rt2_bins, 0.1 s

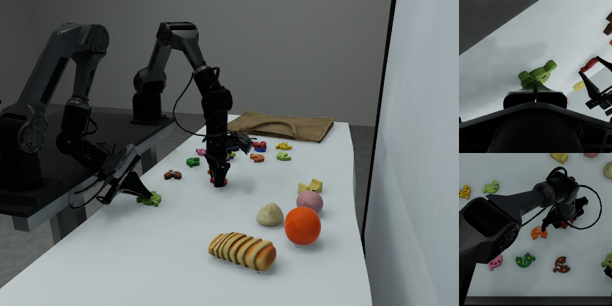R 184 -123 23, 75 22 -62, 21 81 55, 0. L 325 26 20, -1 1 -100, -48 88 2, 48. Camera 627 -930 459, -25 91 -34, 96 27 0

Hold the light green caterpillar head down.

0 128 128 128 128 128 128 255 128 128 128 128 128 128 244
